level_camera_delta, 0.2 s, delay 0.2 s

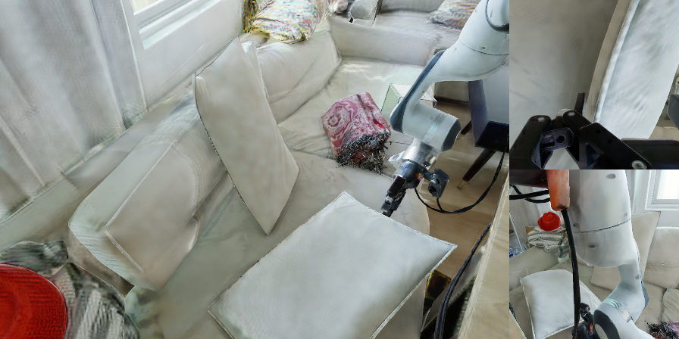R 344 745 566, -59 47 -66, -34 -88 -32, 79. Camera 845, -4 69 72, 100 5 0

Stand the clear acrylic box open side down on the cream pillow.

R509490510500500500502
